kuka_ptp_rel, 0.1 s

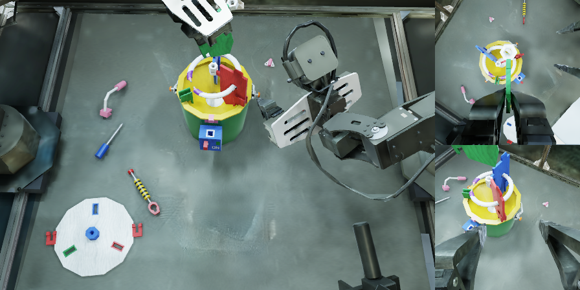R joints 28 -5 19 -60 79 97, 2 -82 269, 71 46 -53, 57 -82 5, 63. L joints 3 11 -34 9 101 -32, 49 44 345, 17 -19 -97, -80 -59 -2, 4. Camera -374 3 836, 44 2 -90, 3 -100 -1

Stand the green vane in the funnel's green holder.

R: PTP_REL {A1 -0.25, A2 3.38, A3 -2.85, A4 -0.56, A5 2.71, A6 -1.10}
R: GRIP(63.4)
L: PTP_REL {A1 1.37, A2 0.03, A3 1.29, A4 -1.56, A5 0.94, A6 2.75}
L: GRIP(0.0)
